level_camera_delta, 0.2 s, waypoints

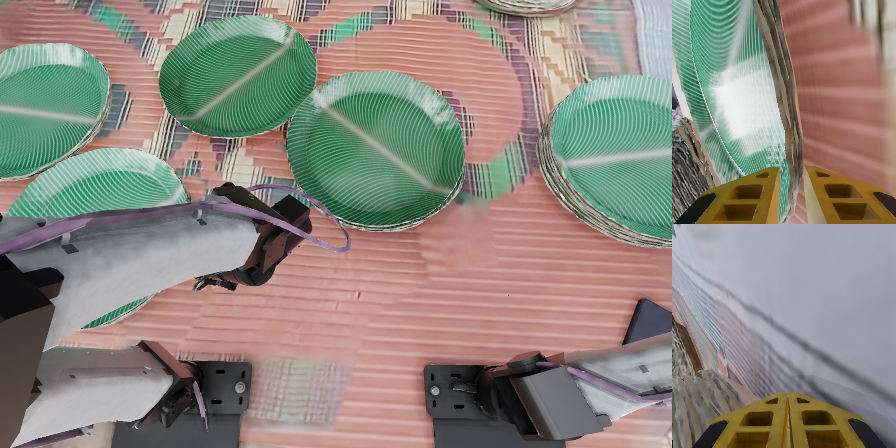R 694 535 260, 0 60 80, -3 80 -60, 0. L -244 507 136, -76 62 22, 59 79 -18, 12. Camera 557, -2 94 35, 100 2 0

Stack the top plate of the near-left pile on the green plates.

R483504504500500500500
